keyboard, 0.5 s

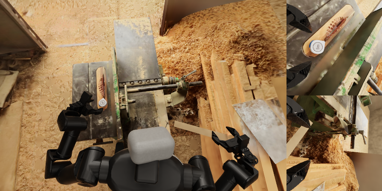R 490 1066 165, -22 59 77, 96 -1 29, 92. L -296 1110 335, 37 82 44, 76 0 -64, 83. Camera 1174, 1 94 34, 100 -1 0

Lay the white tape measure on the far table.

L> d11 f27 w15
